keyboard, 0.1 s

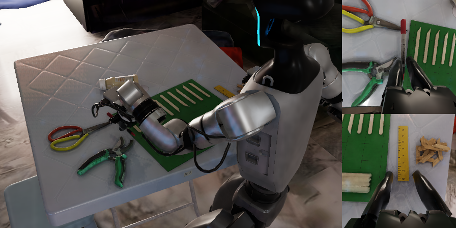R 247 728 912, -40 79 47, 78 2 62, 39. L -133 699 770, -26 90 36, 71 -7 70, 9. Camera 746, 0 65 76, 100 0 0

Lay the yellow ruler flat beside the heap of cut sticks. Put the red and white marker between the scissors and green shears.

R> r10 L> a2 f1 s1 i1 q4 x9
